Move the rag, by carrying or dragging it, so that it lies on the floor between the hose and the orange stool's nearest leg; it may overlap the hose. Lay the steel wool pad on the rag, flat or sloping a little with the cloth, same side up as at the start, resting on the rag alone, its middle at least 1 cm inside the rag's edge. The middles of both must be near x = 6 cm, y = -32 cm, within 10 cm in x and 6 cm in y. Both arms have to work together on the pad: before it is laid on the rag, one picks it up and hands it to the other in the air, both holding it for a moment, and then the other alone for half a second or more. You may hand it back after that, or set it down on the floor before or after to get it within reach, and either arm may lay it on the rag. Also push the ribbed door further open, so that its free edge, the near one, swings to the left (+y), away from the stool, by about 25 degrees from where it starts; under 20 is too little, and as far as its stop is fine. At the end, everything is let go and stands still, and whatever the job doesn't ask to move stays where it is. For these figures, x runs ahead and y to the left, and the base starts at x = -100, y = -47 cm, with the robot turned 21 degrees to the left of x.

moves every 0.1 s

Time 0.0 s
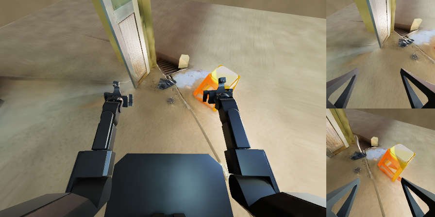C560 R578630355508551586599488498099e583610237 L442636353491555583599515500099e437610236

B505500502
L501501498 B510500499
L501501498 B515499499
B519499498
B520499498
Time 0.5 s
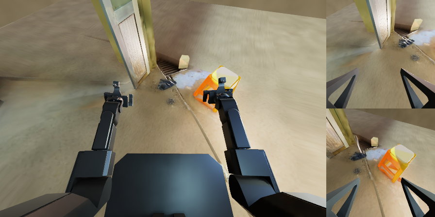C560 R578630355508551586599488498099e583610236 L442636353491555583599515500099e437610236

B521499498
B520499497
B520499497
B520499497
B520498497
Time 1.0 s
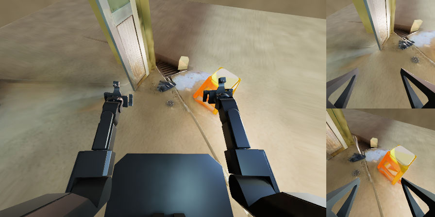C560 R578630355508551586599488498099e583610236 L442636353491555583599515500099e437610236

B520498497
B521498497
B521498497
B521499497
B521499497
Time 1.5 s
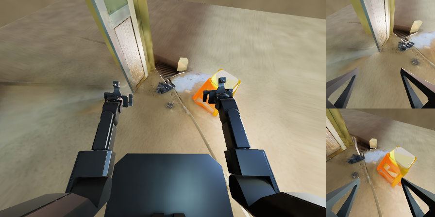C560 R578630355508551586599488498099e583610236 L442636353491555583599515500099e437610236

B520499497
B520498498
B520498498
B520498497
B520498497
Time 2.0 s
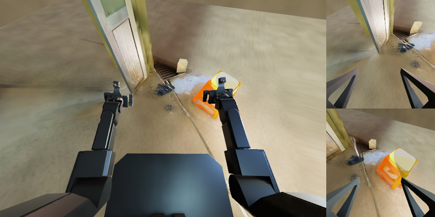C560 R578630355508551586599488498099e583610236 L442636353491555583599515500099e437610236

B520499497
B520499497
B521499497
B521498497
B521498497
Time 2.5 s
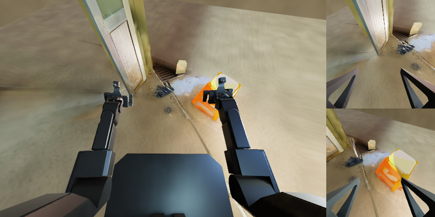C560 R578630355508551586599488498099e583610236 L442636353491555583599515500099e437610236

B521498497
B520498497
B520499497
B520499497
B520499498
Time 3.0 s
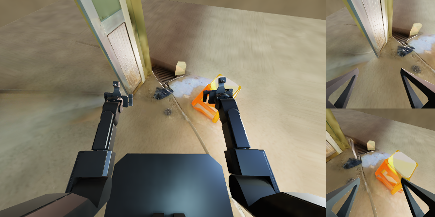C560 R578630355508551586599488498099e583610236 L442636353491555583599515500099e437610236

B520498498
B520498497
B520498497
B521498497
B521499497
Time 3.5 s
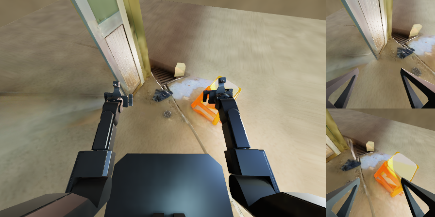C560 R578630355508551586599488498099e583610236 L442636353491555583599515500099e437610236

B521499497
B521499497
B520499498
B520498498
B520498497
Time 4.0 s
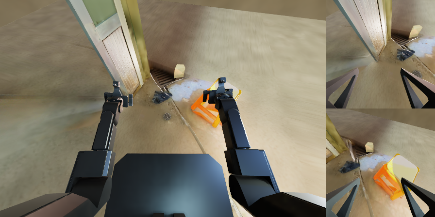C560 R578630355508551586599488498099e583610236 L442636353491555583599515500099e437610236

B520498497
B520498497
B520499497
B520499497
B521499497
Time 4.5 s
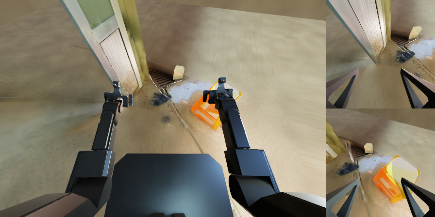C560 R578630355508551586599488498099e583610236 L442636353491555583599515500099e437610236

B521498497
B521498497
B521498497
B520498497
B520499498
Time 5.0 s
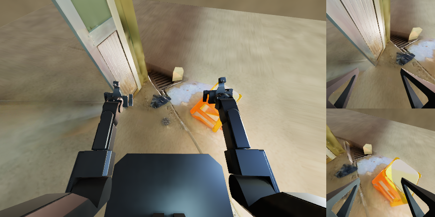C560 R578630355508551586599488498099e583610236 L442636353491555583599515500099e437610236

B520499498
B520499497
B520499497
B520498497
B520498497
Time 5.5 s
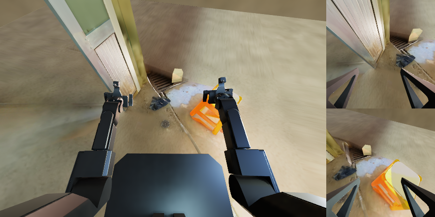C560 R578630355508551586599488498099e583610236 L442636353491555583599515500099e437610236

B521498497
B521498497
B516499498
B511499499
B506499500
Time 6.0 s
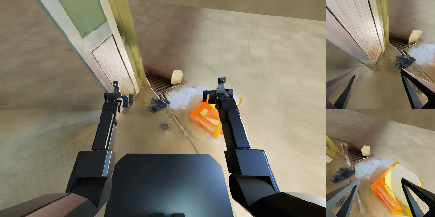C560 R578630355508551586599488498099e583610236 L442636353491555583599515500099e437610236

hold
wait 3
L493492507502498499500
L487483513503496499500
L478469524506494498500
L470456535509492497500
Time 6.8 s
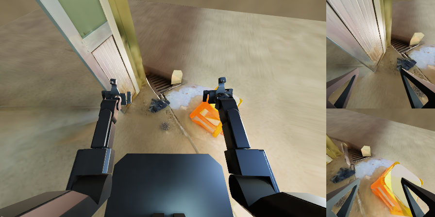C560 R578630355508551586599488498099e583610236 L438631357489553584599513506099e437610239

L464449539510491498500
L463452536509491498500
L463458533507491498500
L464458533507491497500
L464456534508491497500
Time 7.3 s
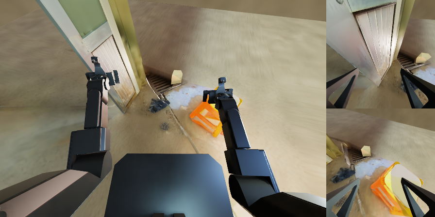C560 R578630355508551586599488498099e583610236 L423610373478541588597506522099e435606254

L464456534508491498500
L463462531507492498500
L460464530507493498500
L458477524504496499500
L458488520
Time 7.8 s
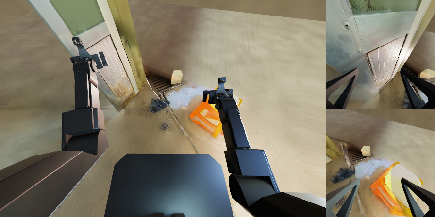C560 R578630355508551586599488498099e583610236 L408597387471534590595501530099e430598268

L470495510
L471497509
L471497513
L463495516
L459493515
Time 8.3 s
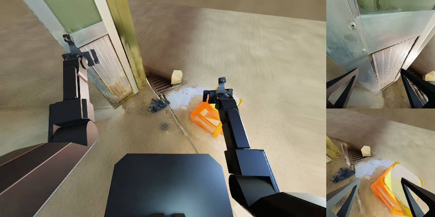C560 R578630355508551586599488498099e583610236 L396597392472534590595501530099e423592274

L463494514
L466496514
L472497514
L474497513
L482497509
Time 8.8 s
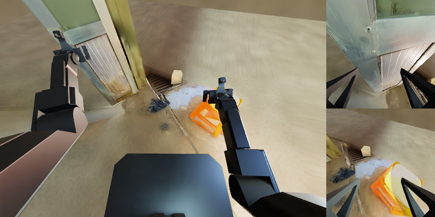C560 R578630355508551586599488498099e583610236 L383596399470534589595501531099e417583280

L484497508
L486497509
L486495509
L486493507
L489494506
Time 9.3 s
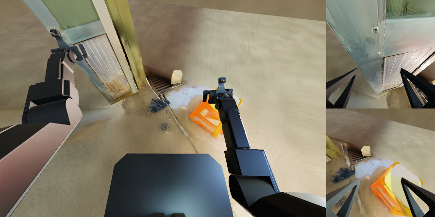C560 R578630355508551586599488498099e583610236 L379597402471534589595499532099e415577284

L490495506
L491495506
L490494505
L489494505
L490493504
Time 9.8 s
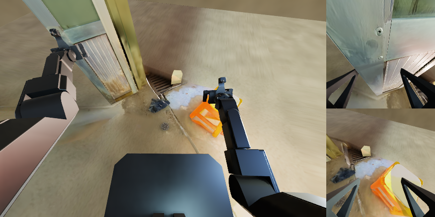C560 R578630355508551586599488498099e583610236 L377597404471534589595499531099e413573287

L492493502
L495493501
L495494501
L495493501
L495494501
L496493501
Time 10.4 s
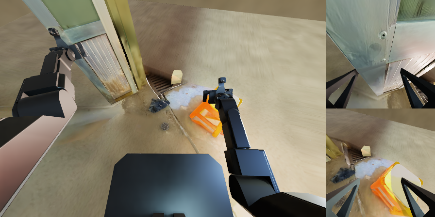C560 R578630355508551586599488498099e583610236 L376596404470534589595499532099e413572288

L498495501
L499498501
hold
hold
hold
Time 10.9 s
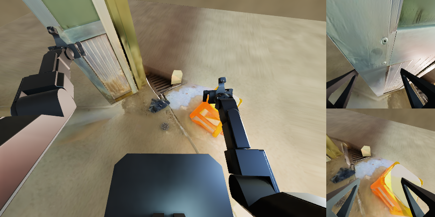C560 R578630355508551586599488498099e583610236 L376595405470534589595499532099e413571288

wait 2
L510503491500499500495
L520505482500499500495
L532506478
L543512480502503499500
L543508480502503498500
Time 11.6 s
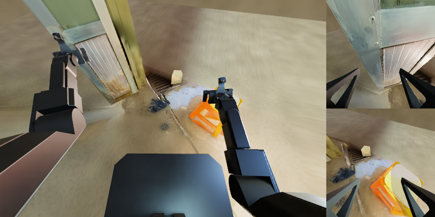C560 R578630355508551586599488498099e583610236 L383599396469536588595503532094e417584278

L530502486503502498500
L528507487502503499500
L531516486500504498500
L538525482499505498500
L531522487499504497500
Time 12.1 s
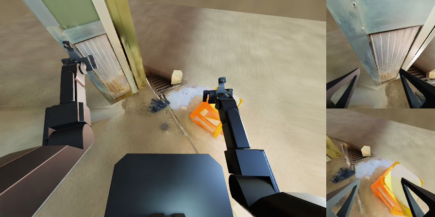C560 R578630355508551586599488498099e583610236 L393603389472535589596504529094e421593270

L529521489499504498500
L529522490499505498500
L535530487498507498500
L531529489498506498500
L530527490498506498500
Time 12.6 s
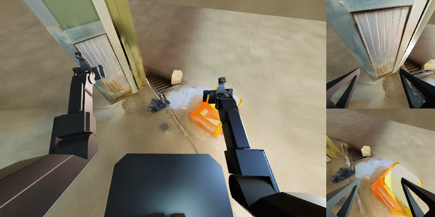C560 R578630355508551586599488498099e583610236 L402613384478538590598505522094e424598264

L531525490498506498500
L535531488497507498500
L531528489498505497500
L529527489498505498500
L531528489498506498500
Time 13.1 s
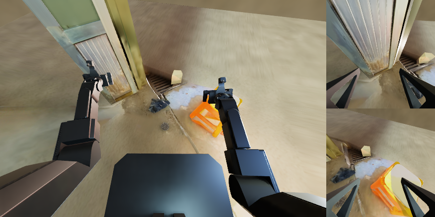C560 R578630355508551586599488498099e583610236 L412622380486540591599505513094e426601259

L535534486496507498500
L529529487496505498500
L528528488497505498500
L530530488498506498500
L535538484496507498500
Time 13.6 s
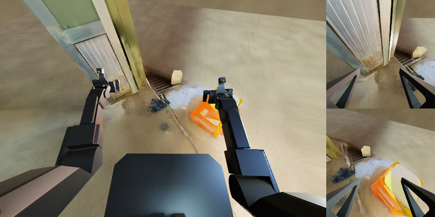C560 R578630355508551586599488498099e583610236 L423632376495542591600506502094e428603256

L530534485495505498500
L528532486495504498500
L530530487497505499500
L535535484496507499500
L530533484495505498500
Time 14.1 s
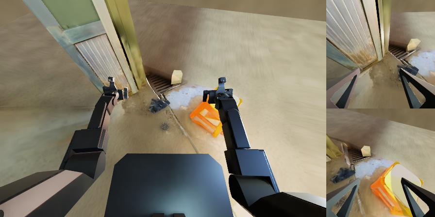C560 R578630355508551586599488498099e583610236 L434644372503546589600507493094e430604253

L527531484495505498500
L530530485497506498500
L535536483496506499500
L529533483495504498500
L530531484495505497500
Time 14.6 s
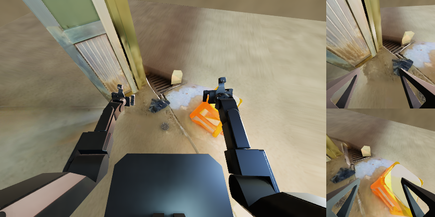C560 R578630355508551586599488498099e583610236 L443655367510549587599507484094e433605253

L530530485496506498500
L534535483495506499500
L530528486496504498500
L531527486497505498500
L531528486497506499500
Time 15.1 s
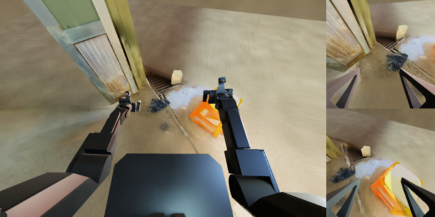C560 R578630355508551586599488498099e583610236 L452665363517551584597507477094e435606253

L535534484495506499500
L530526487496505498500
L530522490497505498500
L530521492498505499500
L536528489496506498500
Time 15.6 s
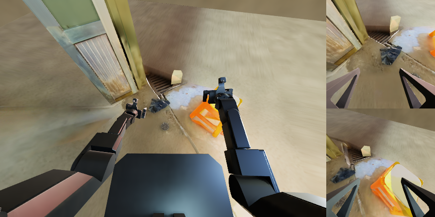C560 R578630355508551586599488498099e583610236 L461677357524556580594507467094e437606256

L532523490496505498500
L529523489496504499500
L531524490497505499500
L537529487496506498500
L532523489496505498500
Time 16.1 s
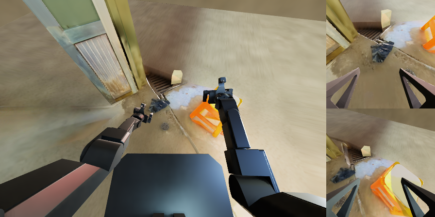C560 R578630355508551586599488498099e583610236 L474689352532558575591505458094e444603267

L528525486495504499500
L529522485496505500500
L526519489498504499500e522491531
L520517492495502499500
L521515490497503500500
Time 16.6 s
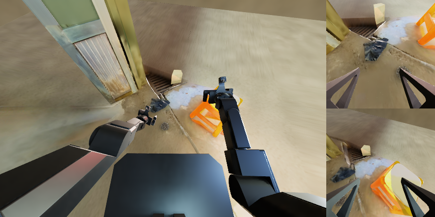C560 R577630354508552585599488498099e583610236 L480694349535561571588504453094e450598277

R500498501 L518516490497503500500
R501498501 L518514492
R501497502 L517511494
R502498501 L525514489498504499500
R502498501 L526514490498504498500
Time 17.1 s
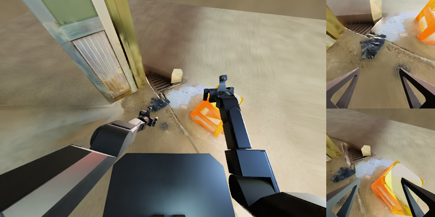C560 R577626354508551585599488498099e583610236 L483695347537562569586504450094e451598278

R502497502 L522512493499502498500
R503498502 L524514491498503499500
R503498502 L521514491498503499500
R503497502 L520513492499502498500e507515494
R502497502 L525514490499504498500e509516493
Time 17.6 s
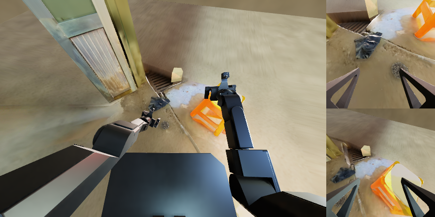C560 R577623354508551585599488498099e583610237 L487696346539564567585503447094e453598278

R501498501 L522513491499503498500
L519513492
L519512492
L527513488498503498500
L526513488498503498500
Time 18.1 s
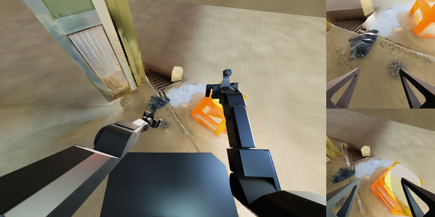C560 R578619355508551586599488498099e584610237 L491696344541565564582503444094e454598277

L522512491499502498500
L522514489498503498500
L520514489498503498500
L519512491
L522513489498502498500
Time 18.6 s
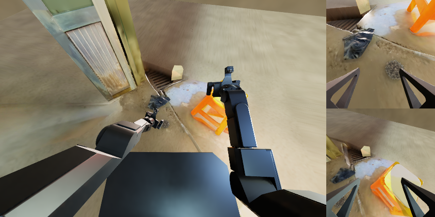C560 R578615355508551586599488498099e584609238 L494696343543565562581502442094e456598277

L521513490499502499500
L525513488499503498500
L521512489498503498500
L519512489498502498500
L520512490499502499500
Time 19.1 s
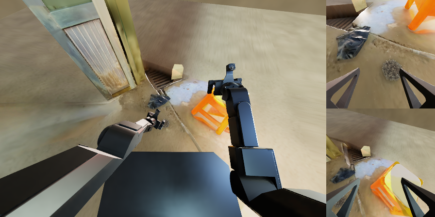C560 R578612355508551586599488498099e584609239 L497696342545566561579502439094e457598278

L523512489499503499500
L524512488498503498500
L521512488498503498500
L518511489498502499500
L518511489
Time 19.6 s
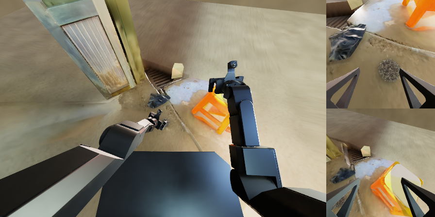C560 R578609355508551586599488498099e584609240 L500697341546566559578502437094e459598278

L521510489498502498500
L520509488498502498500
L516507489
L514505490
L514504491
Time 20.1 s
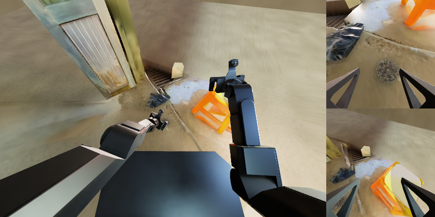C560 R578607355508551586599488498099e585609240 L502697340547567558577501436094e460598278

L514504491
L514504491
L511503493
L504503495
L500503497
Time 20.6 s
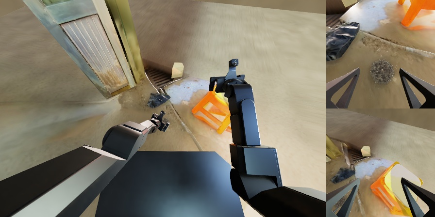C560 R578607355508551586599488498099e585609240 L506697338548567557577499436094e461599277

L500502499e498504496
Le498504497
hold
L500500502
L499499503
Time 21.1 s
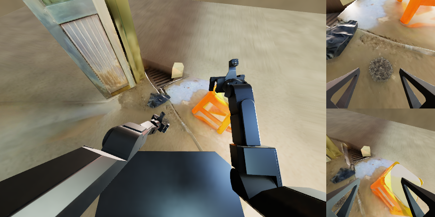C560 R578607355508551586599488498099e585609240 L506698336548568556576500435094e461599276

L500499504
L500498505
L500500502
hold
L502502501501501500500
L501506501
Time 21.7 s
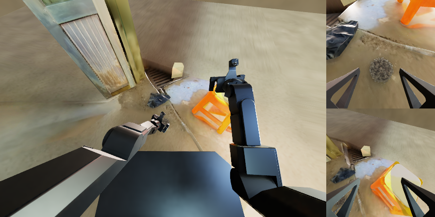C560 R578606355508551586599488498099e585609241 L506698337548567556576500435094e461599276

L501509500
R500502501 L502510500
R500504500 L502511500
L503510500
L503510499
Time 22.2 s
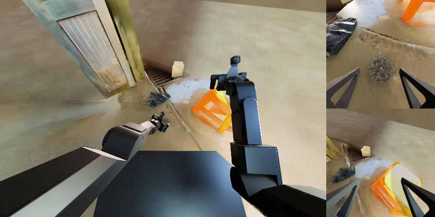C560 R578603355508551586599488498099e585609242 L506698337548567556576500435094e461599276

L504510499
L503509500
L503508500
L503509500
L504509500
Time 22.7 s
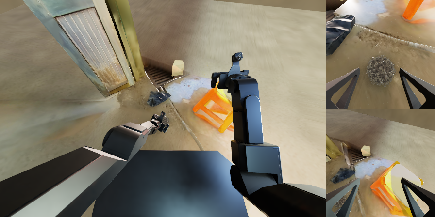C560 R578600355508551586599488498099e585608243 L506698337549567556576500435094e461599276

L503510501
L502510502
L501510502
L500507503
L500504502
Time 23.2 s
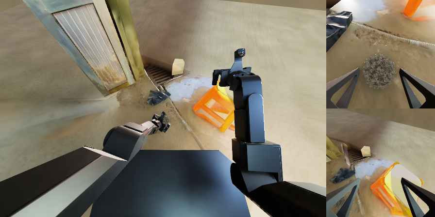C560 R578596355508551586599488498099e585608244 L507698337549567556576499435094e462599276

L500501503
L500500502
R500498500
hold
hold
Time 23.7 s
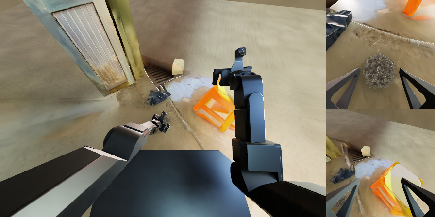C560 R578596355508551586599488498099e586608245 L507698337549567556576499435094e462599276

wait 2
L499500501501501500495
L499500501501501500495
L499501501500500500490
L498501501500500500490
L499500502500500500490
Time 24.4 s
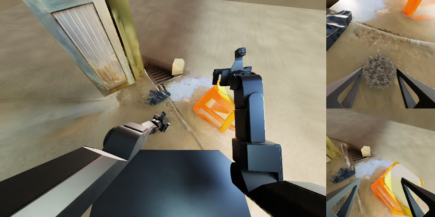C560 R578596355508551586599488498099e586608245 L507698337549567556575500434078e462599277

L499500502500500500490
L499500501500500499490
L499501500500500500490
L498502500500500500490
L498502500500500500490
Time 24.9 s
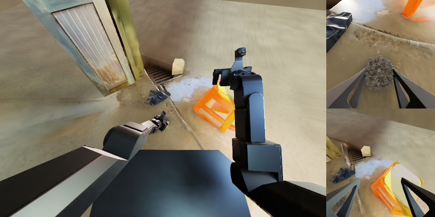C560 R578596355508551586599488498099e586608245 L508697337549566556575500434059e462599277

L498502500500499500490
L499501500500500500490
L499501499500500500495
L499501500500500500495
L500491506500500500495
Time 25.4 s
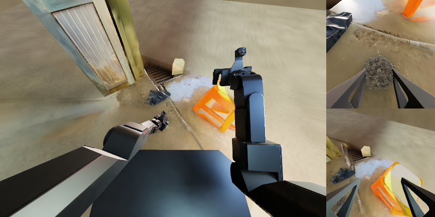C560 R578596355508551586599488498099e586608245 L508697338549568555575499434057e461600275

L500482513500500500505
L497463522504499498500
L494452527504499499500
L491439528507499498500
L490436519506500498500
